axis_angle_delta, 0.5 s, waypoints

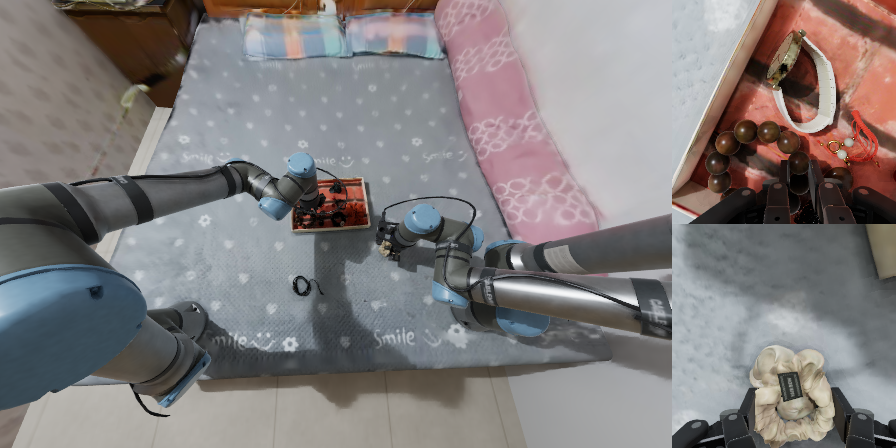R 238 -252 22, 0 -1 -100, 96 -28 0, 63. L 402 64 35, 1 0 -100, 54 -84 1, 19. Camera 72 -3 766, 35 -4 -94, -5 -100 2

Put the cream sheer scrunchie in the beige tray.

right position: 0.0 0.1 2.0; rotation: 0.30 -0.13 0.95 0.4; gripper: 2.2
left position: 0.0 0.0 -0.5; rotation: 0.41 0.11 0.91 0.1; gripper: 3.3
